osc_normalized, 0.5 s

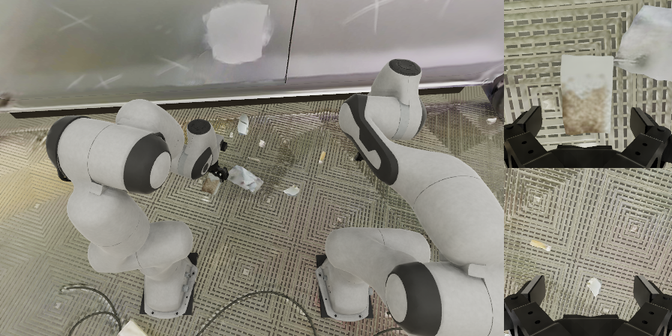R 331 -306 320, 0 2 -100, -100 2 0, 85. L 348 182 62, 0 0 -100, -36 -93 0, 85. Camera -193 19 1129, 48 0 -88, 1 -100 0

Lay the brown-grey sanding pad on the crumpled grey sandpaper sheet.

[0.000, 0.000, 0.000, 0.000, 0.000, 0.000, -1.00, 0.001, 0.000, -0.071, -0.003, 0.003, 0.025, -1.00]
